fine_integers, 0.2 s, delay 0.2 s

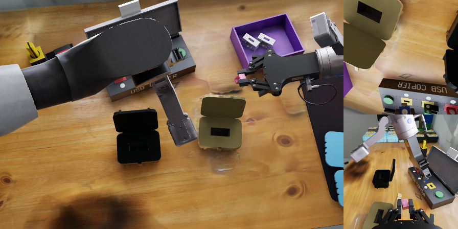R 448 -146 150, -1 96 -27, 100 2 1, 13. L 513 11 97, 40 -12 -91, -28 93 -25, 20. Camera 125 14 812, 36 -2 -93, -5 -100 0
44799,-14643,15004,-13925,-14222,-10640,1318,51278,1064,9700,-4641,27000,-2641,2049

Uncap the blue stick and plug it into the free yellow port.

44943,-14615,15094,-13917,-14221,-10704,0,52609,967,8733,-4641,27098,-730,0
